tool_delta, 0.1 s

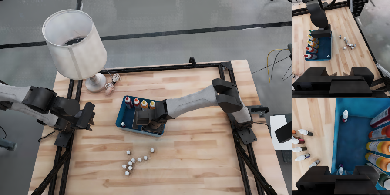R -21 948 289, -27 96 5, 14 -1 99, 23. L -312 779 259, 55 82 -16, -27 -1 -96, 22. Camera 1001, -8 89 45, 100 9 0

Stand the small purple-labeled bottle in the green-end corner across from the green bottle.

R526502447502510500499 L500500500500500500500
